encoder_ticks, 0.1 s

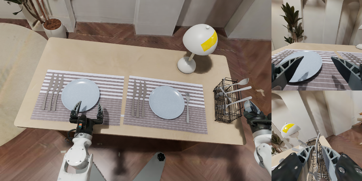R joints -86 -3 46 -76 120 -23 21, 489 -583 170, 98 -8 -19, -14 -91 -39, 27. L joints 109 -92 -87 -102 0 -1 1, 478 170 73, 99 -2 -12, -2 -100 4, 84. Camera 148 9 849, 48 -7 -88, 1 -100 9
1064,2009,2576,1187,3415,1790,2282,27,3289,1002,1057,887,2049,2037,2061,84

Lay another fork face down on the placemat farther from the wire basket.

1085,1982,2589,1210,3388,1813,2272,28,3289,1002,1057,887,2049,2037,2061,84
